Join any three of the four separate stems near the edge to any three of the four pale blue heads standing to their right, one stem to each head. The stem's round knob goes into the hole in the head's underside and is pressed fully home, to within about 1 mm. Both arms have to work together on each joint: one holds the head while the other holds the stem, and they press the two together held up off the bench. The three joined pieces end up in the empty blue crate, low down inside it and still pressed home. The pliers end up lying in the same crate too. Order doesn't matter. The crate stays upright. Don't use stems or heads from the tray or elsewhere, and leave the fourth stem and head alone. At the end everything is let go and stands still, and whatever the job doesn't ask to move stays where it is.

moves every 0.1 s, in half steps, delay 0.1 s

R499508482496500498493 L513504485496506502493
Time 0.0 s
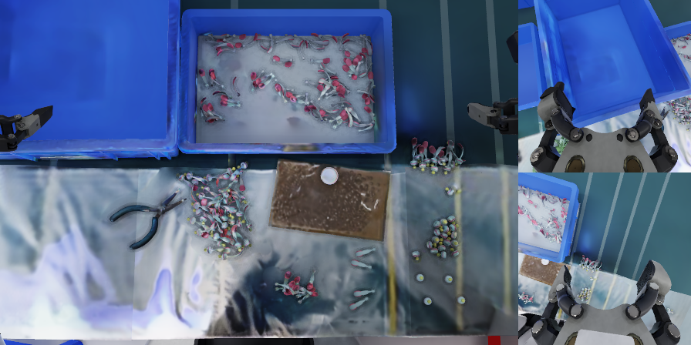C581 R581679311486581557596497528121e604656204 L406679308519560578597500476121e422671193

R496516466490502499493 L526508468490512507493
R495524448486502497486e534468472 L539514454486516509484
R495526440484502497490e544456467 L545516447485520511488e462490458
R500532434482502493484 L547518443485520511482e447484453
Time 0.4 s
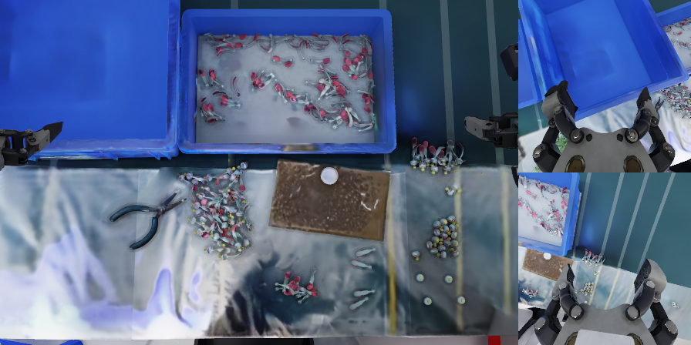C581 R580682304487584552596499526110e607654201 L411680302523566572595502468108e420671190

R498532434482502495489 L547520441483522513488
R494530436482502497484e532460472 L549518441483522511482
R494528436484502497489e539448476 L549516443485520511488e446476467
R500530434484502493484 L547516443485520511482e434470468
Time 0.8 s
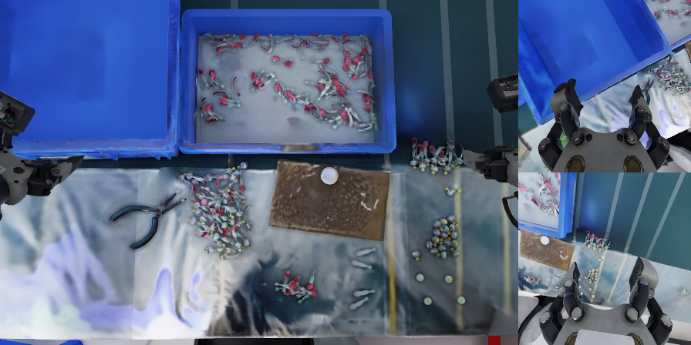C581 R579687292489590542597500524091e613647195 L421683291527575560589504454088e412668183

R496530434482502495489 L547520439483522511488
R496528436482502495484e525456485 L547518441483522511482
R497528438482502497489e531446488 L549516443485522511488e445470491
R498530434482500495484 L549516443485522511482e434462496
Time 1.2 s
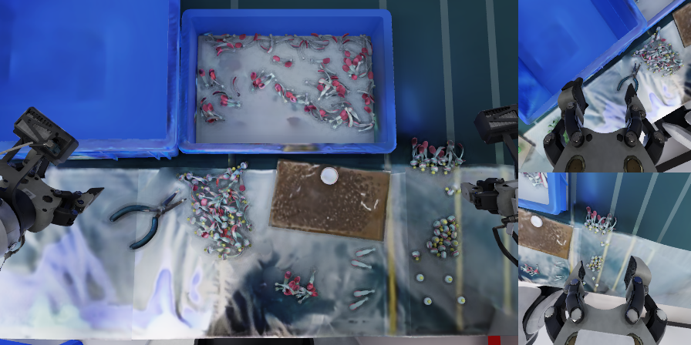C581 R578693280492595531598501522072e617640192 L430686279529583547581505442067e403663179

R496530434482502495489 L547518441483522511488
R494528434482502495484e520456493 L547520441483522511482
R494528436484502497489e522448499 L547520445484520509488e455472515
R498530432482500495484 L543530450486518509484e453468517
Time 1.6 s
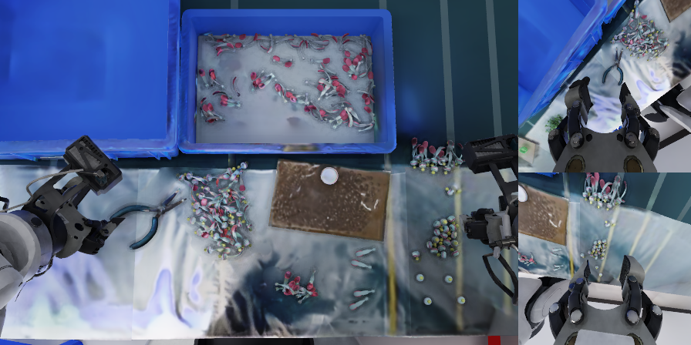C581 R577698267495598520598501520053e621633190 L439690268529590533572502430047e394659179

R498530432482502495489 L537540454488520509490
R494530436484502497485e512464505 L530554464490516507490
R494532436484502497490e515458511 L523564475492510504495e478484509
R501536444484500495488 L513564485496504502500e470476510
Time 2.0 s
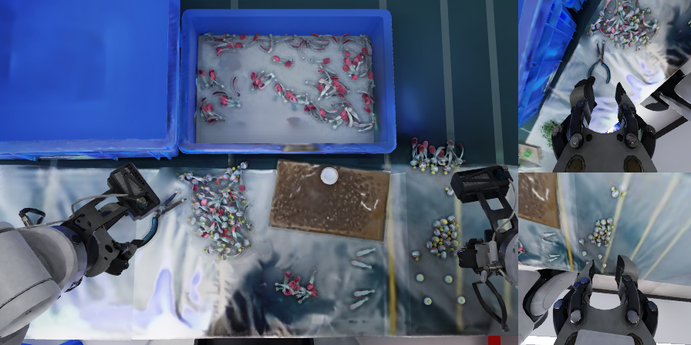C581 R575704255497600509598502518035e623627189 L446699260527593523564500423033e389655181

R497536454488500497493 L500558492
R498530468494500498500e505484510 L498548494
R499518482e507478514 L500528494e484488509
R503518486 L502522496e481486515
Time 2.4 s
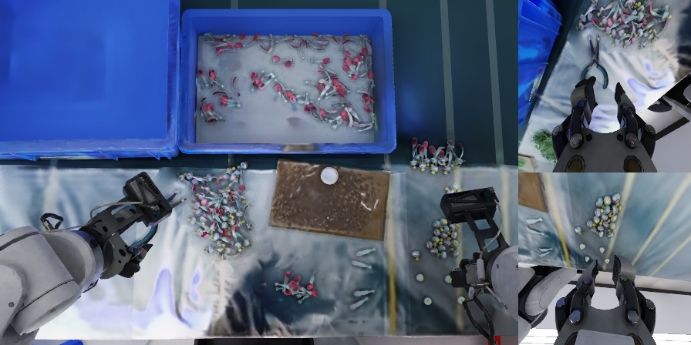C581 R575710247498600503598501518026e624623190 L447709259527594522563500422032e386652181

R503520490 L498524500
R502520492 L498524500
R500516494 L500518500
R500516492 L502514500
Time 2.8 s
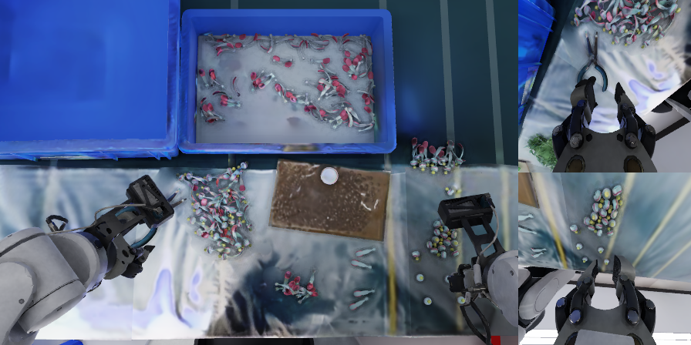C581 R575713246499600502598501518026e624623191 L447713259526594522563500422032e384651182

R500512496e500498508 L502514500e491492511
R500512496e500498508 L502514500e489490513
R502510498 L498512500
R502510498 L500512500
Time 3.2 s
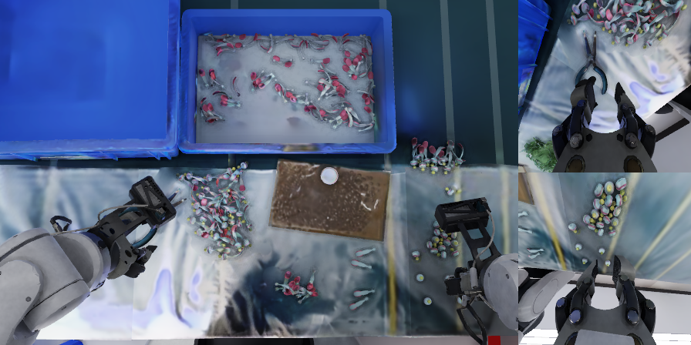C581 R575715245498600502598501518026e624623191 L447715259527594522563500422032e383650183

R500506498 L498508500
R500504498
hold
hold
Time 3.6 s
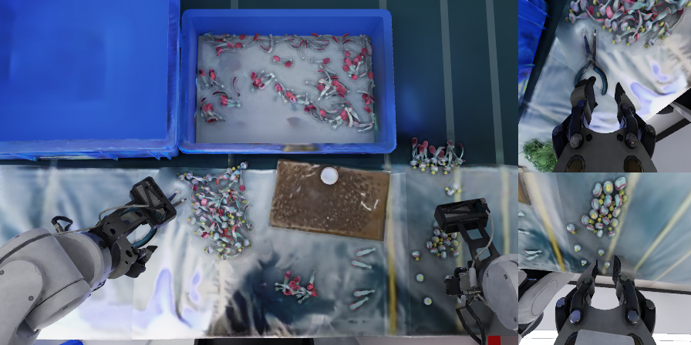C581 R575716245499600502598501518026e624624191 L447717259527594522563500422032e383650184

hold
R490512499 L498510500500504500500
R480524501 L498520498500506500500
R480528503 L496526498
R488526505 L498524500
R496520502 L500518500
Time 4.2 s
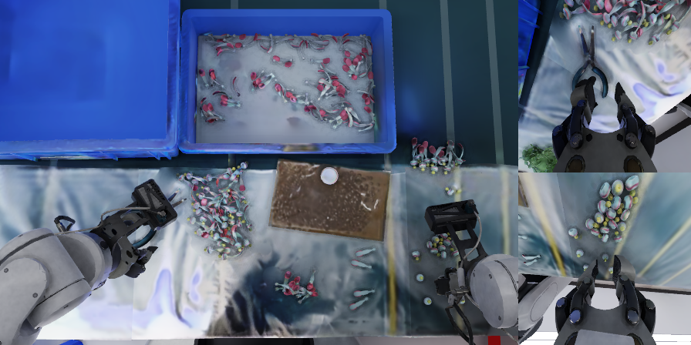C581 R573721244499600502598501518026e622630190 L446720259527594521560500420032e383650184

R498514500 L502512500
R498506502e501498510 L502508500
R498502502e503494512 L502504500
R504500502498500498475 L502500500500500500469
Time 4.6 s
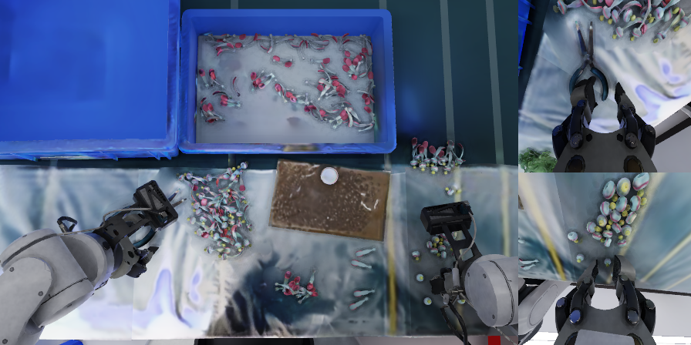C581 R572724244498600502598501518026e621632190 L446723258527594521560500420032e383651183

R504500502498500498475 L502500502500500500469
R502500504500500500486 L502500502500500500480
R498498502502500500492 L500500500500500500489
R500500500500500500492 L500500500498500500489
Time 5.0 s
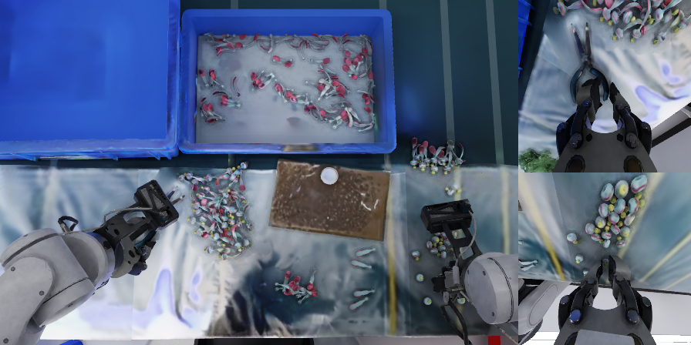C581 R572724245499600501598501518010e621632191 L447723259527594521560500420012e383651184

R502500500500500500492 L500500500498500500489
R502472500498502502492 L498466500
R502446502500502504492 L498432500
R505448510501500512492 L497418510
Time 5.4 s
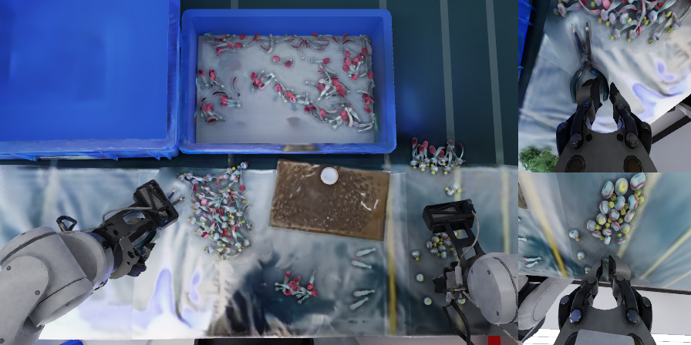C581 R572720244497600500599503517010e622629191 L447719258527594519560499420012e383650184

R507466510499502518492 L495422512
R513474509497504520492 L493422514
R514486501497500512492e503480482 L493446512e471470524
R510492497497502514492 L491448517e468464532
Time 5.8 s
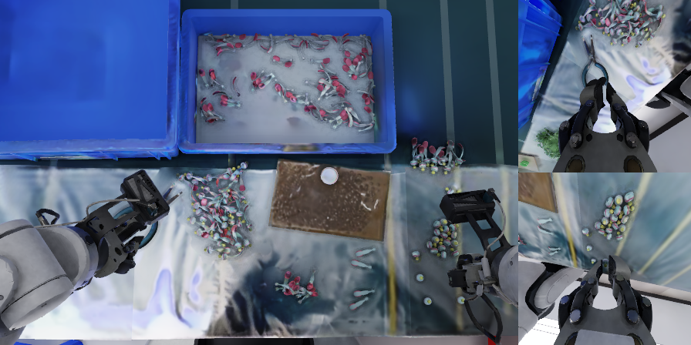C581 R572713247484599500597516516010e626617192 L446704259527594520561499420000e379647187

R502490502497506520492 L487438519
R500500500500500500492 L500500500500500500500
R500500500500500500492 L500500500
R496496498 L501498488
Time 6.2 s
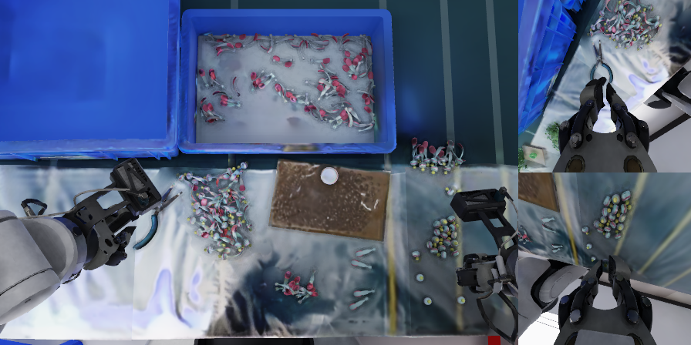C581 R573712247478598499596522515010e625620187 L445699261527594520561499420000e376643191

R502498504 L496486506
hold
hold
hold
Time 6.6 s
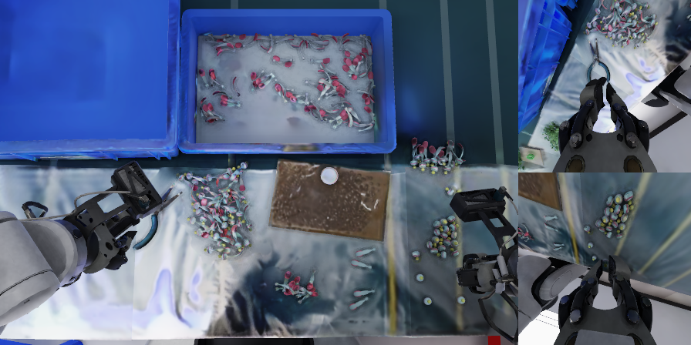C581 R573711247477597499596523515010e625620186 L445698261528594519561498420000e376643190

R500494504499502510492 L500506500500500500514
R502490508499504520492 L500514498500500500507
R507486514498508528492 L502522494500500500508e488484507
R505484514496510532492 L503528490e486480507
R509482520498510532492 L500530492500500502508
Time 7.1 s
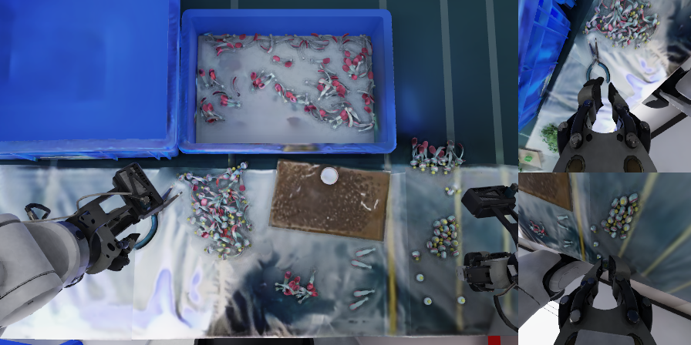C581 R572709248461592497591539513010e623623182 L445700260528594520561499421008e375642190

R509480522500510532492 L500528494500498502506
R509480520498508532492 L502528492500498500509
R509480520498508532492 L503530490500500498507
R509480520498508532492e507490520 L503530490498500500509e498498500
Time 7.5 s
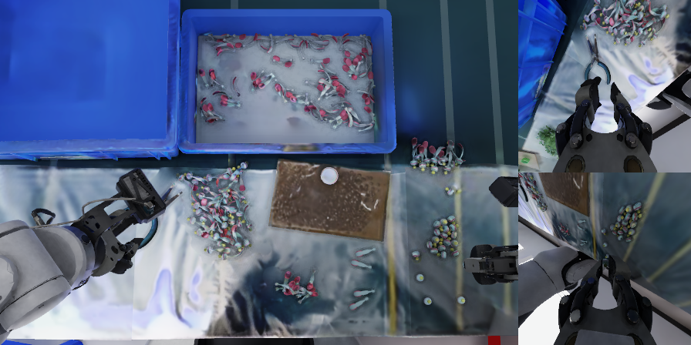C581 R573705251440580498580560507010e622626181 L445705260527594521562500421017e374641190

R507482518498506532492e512482527 L503530490498500500506e500500502
R510494507497502516492 L502518496
R508494508497502514492 L500516496
R503486510497504520492 L502518496
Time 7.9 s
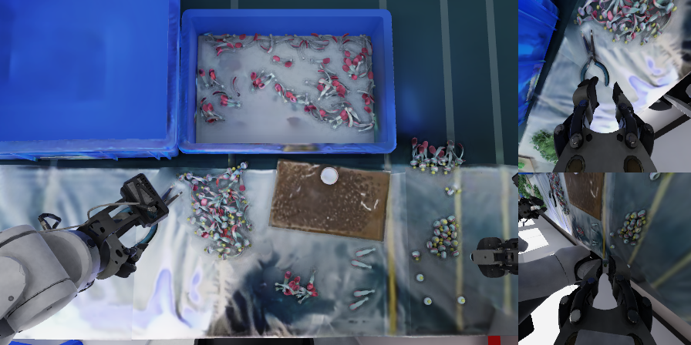C581 R574701254426567499567574504010e623624184 L445710259526594521562500421024e375641190

R507488512497504518492e510478530 L504520496
R504494508499502510492e510472528 L504512496
R506498504498500506492 L504510496500500500506
R502494504499500512492 L502512496500500500506
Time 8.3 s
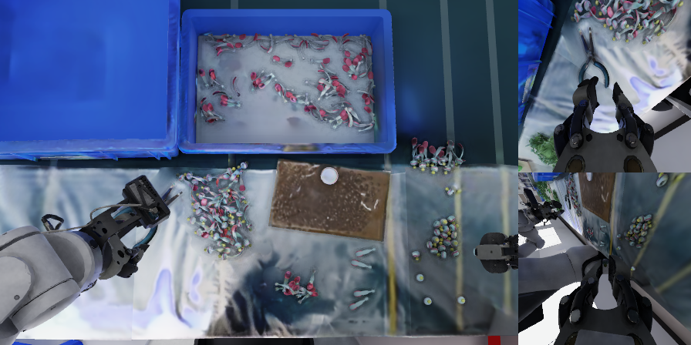C581 R574699255419558500558581501010e624622188 L445712258526594521562500421025e375642189

R504492506499502514492 L504514496
R505492510499502512492e501496518 L502514496
R502494508499502512492e501498516 L504512496
R504498506 L504508496
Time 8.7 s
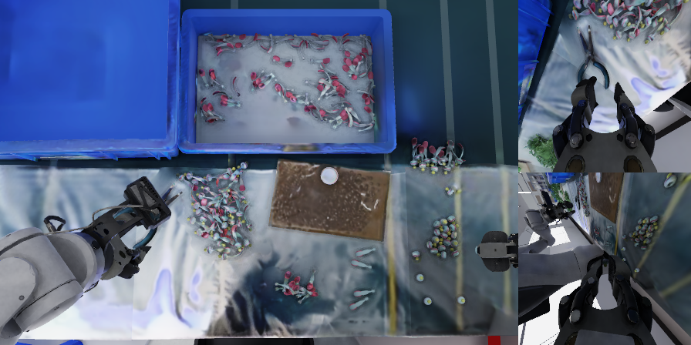C581 R574698256413550501550587500010e624622191 L445714258526594521562500421029e375642189

R502498504 L504504498
L502502498
hold
hold
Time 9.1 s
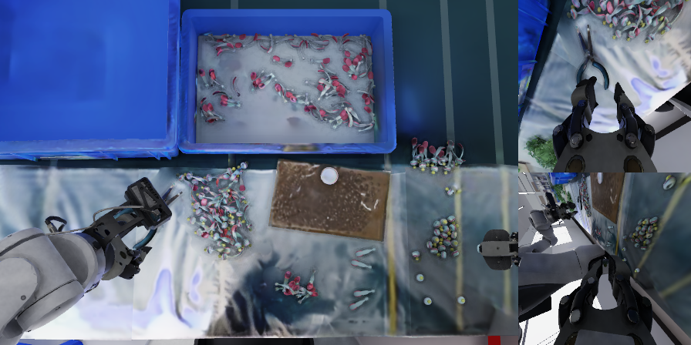C581 R575697257413549501549587500010e625622192 L445715258526594520562500421029e376643189

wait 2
L500514498
L498526498500502500500
L498534496
L500534498
L500526498
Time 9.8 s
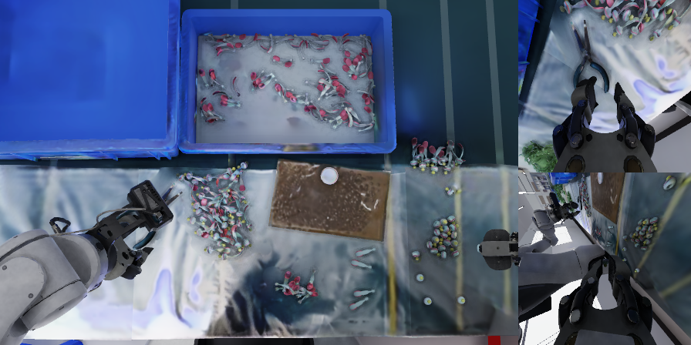C581 R575697257413549501549587500010e625622192 L445720258526594520561500421029e377644189

L500516500
L500506502
L500502502
L500500502502500500471
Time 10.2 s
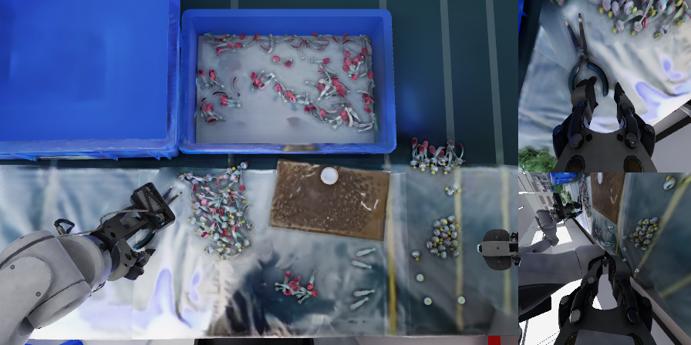C581 R575697257413549501549587500010e625622192 L445723257526594520561500421029e377645188

L500500502502500500471
L500500500500500500482
L498500500500500500490
L498500500500500500490
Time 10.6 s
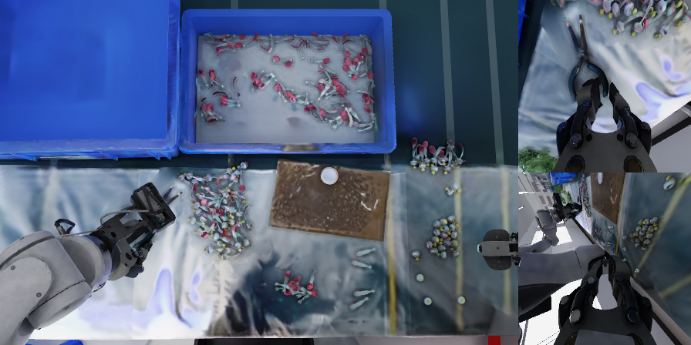C581 R575697257413549501549587500010e625622192 L445723258527594520561500421011e377644188

L498500500500500500490
L498466502
L498432502
L497400512
L493386516
L488380531
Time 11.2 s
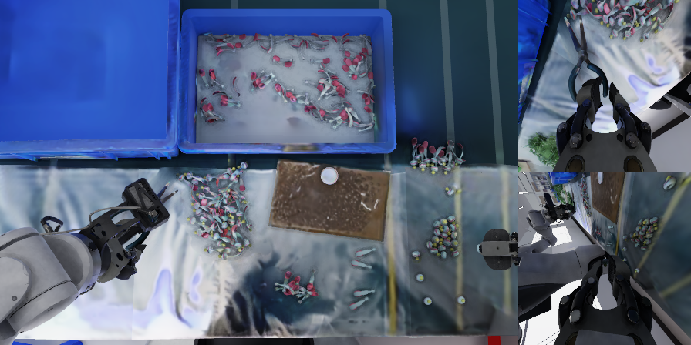C581 R575697257413549501549587500010e625622192 L445709257527594519561498421011e374640190

L484382537
L479408549504496502490
L475434559504492502490
L472460566502490500490e488474543
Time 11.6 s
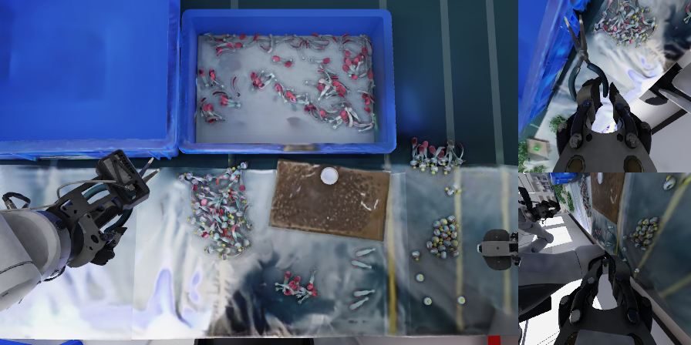C581 R575697257413549501549587500010e625622192 L441689264526595519562499422011e371635196

L470474570504488500490e488470543
L462488570502488502490
L468494568502488500490
L470498568500488500490e504494536
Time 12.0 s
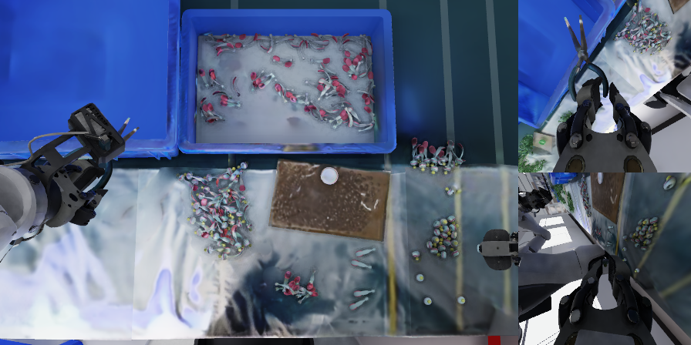C581 R575697257413549501549587500010e625622192 L435685277524594522568500427011e370632203

L470498568500488500490e502488540
L466496570502488500490
L468496570502488500490
L470498568500488500490
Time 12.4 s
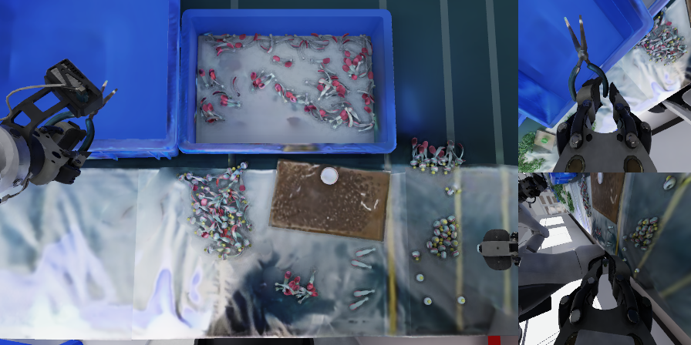C581 R575697257413549501549587500010e625622192 L429685290522594524574500433011e371632210

L470498568500488500490e508492540
L470498568502488500490e506484540
L468498568502488500490
L470508568502490500490
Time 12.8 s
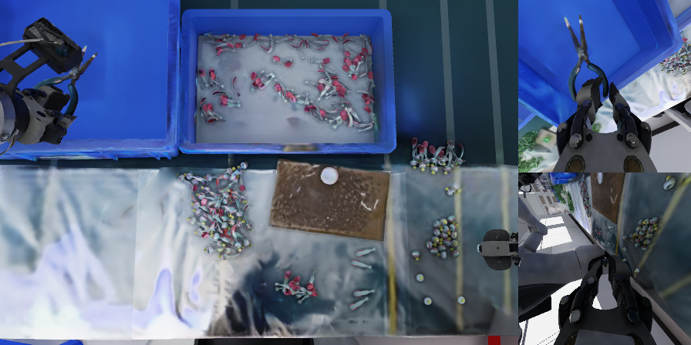C581 R575697257413549501549587500010e625622192 L422685303520594526580500439011e374632218

L472518564500490500490
L477534555500492500490e516498535
L481544549500492498490e516498529
L484558533
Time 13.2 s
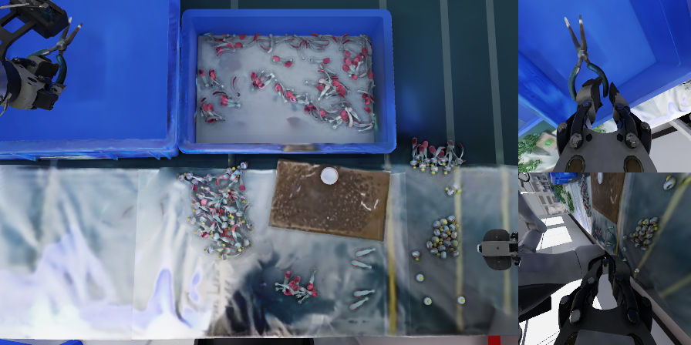C581 R575697257413549501549587500010e625622192 L417690315519594528583500445011e378634224

L489564525
L497570514
L496574508
L500548502
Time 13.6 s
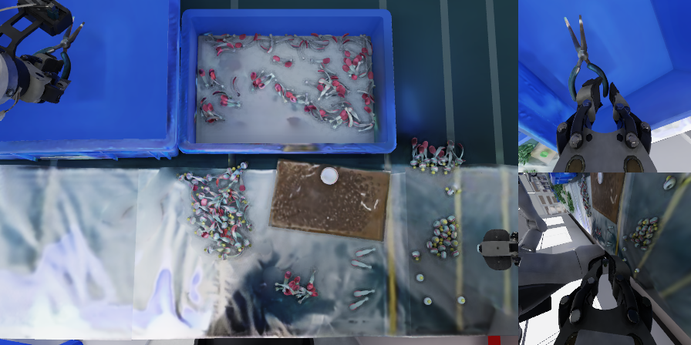C581 R575697257413549501549587500010e625622192 L415701320518594528584500446011e381636227

L500540502
L500542506
L500546502
L500528500
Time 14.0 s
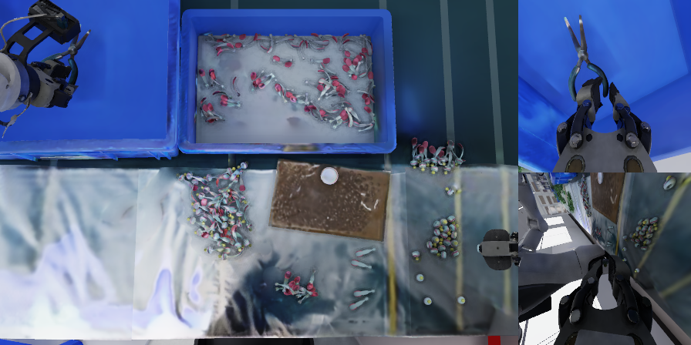C581 R575697257413549501549587500010e625622192 L414712321518594528584500446011e384639228

L502522502
L502522504
L502524502
L500520502
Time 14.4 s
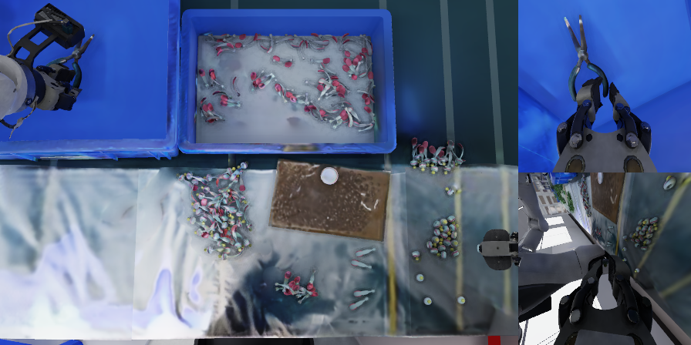C581 R575697257413549501549587500010e625622192 L414717321518594528584499446011e386640229

L500516502
L502514502
L502514502
L502514502
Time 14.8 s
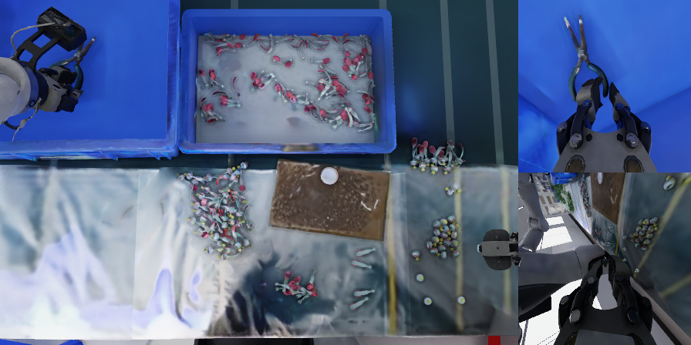C581 R575697257413549501549587500010e625622192 L414720322518594528584499446011e387641230

L502510502
L502506502
hold
hold
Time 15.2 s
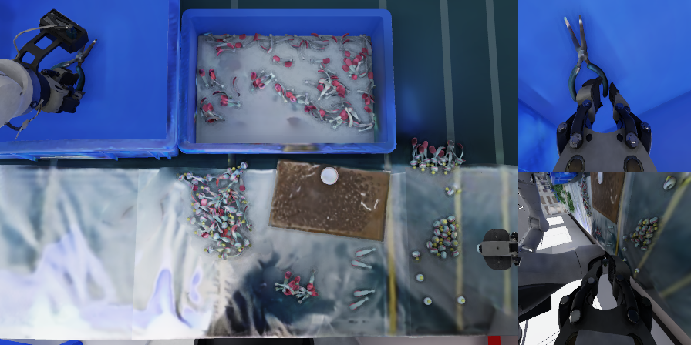C581 R575697257413549501549587500010e625622192 L413722322518594527584499446011e388642230

L504498502
L504498502
hold
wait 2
L500500500502500500514
